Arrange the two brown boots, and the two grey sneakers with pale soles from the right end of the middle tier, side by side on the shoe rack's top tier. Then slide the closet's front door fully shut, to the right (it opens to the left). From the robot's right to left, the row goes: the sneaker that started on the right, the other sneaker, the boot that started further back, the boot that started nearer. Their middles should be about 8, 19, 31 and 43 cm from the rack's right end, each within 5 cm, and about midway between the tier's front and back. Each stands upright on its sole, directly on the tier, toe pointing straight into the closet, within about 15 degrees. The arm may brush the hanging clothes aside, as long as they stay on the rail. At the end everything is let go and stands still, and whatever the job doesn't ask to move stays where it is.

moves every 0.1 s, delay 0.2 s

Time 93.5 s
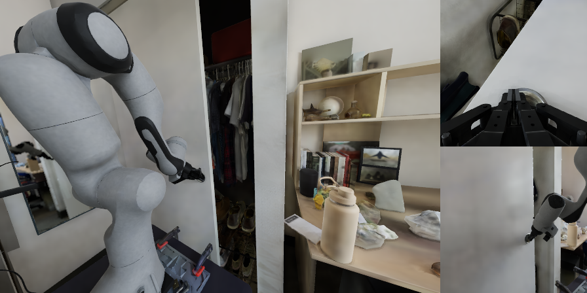C510 R474578429558567545419546537002e429456325

R587488471494500493499
R586489472494500493499
R584488472495499493499
R578489475495499494499
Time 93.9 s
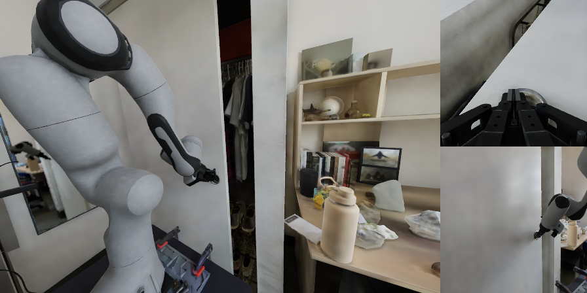C510 R498578419563566540422552536002e432456325

R572489478496499495499
R563490482497499496499
R554491485497499497499
R544493489498499498499
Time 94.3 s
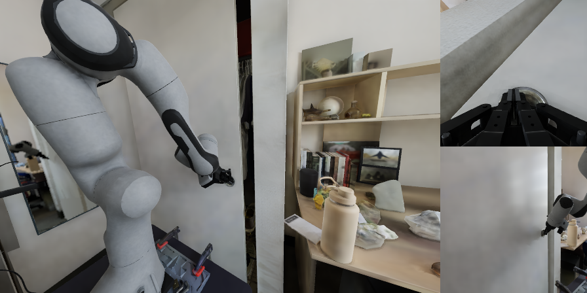C510 R517576411567565537426557534002e436456328

R536493492
R529494496
R524494498
R521494499
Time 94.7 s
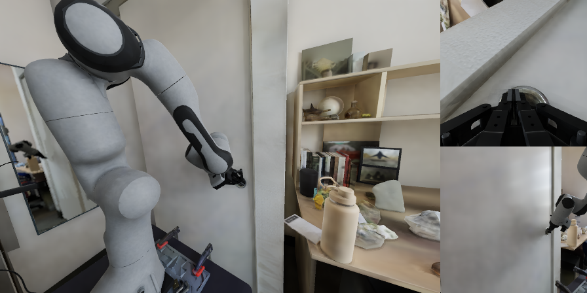C510 R527576407568564534427559534002e439456330

R523494499
R526494497
R529494496
R529494496499500497499
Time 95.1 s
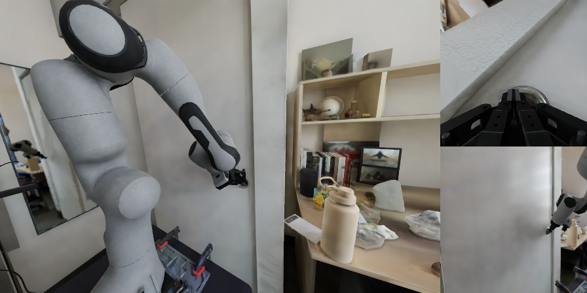C510 R527576406565566537424557533002e440456331

R529494496498501496499
R529494496498502496499
R529494496498502496499
R529494496498502496499
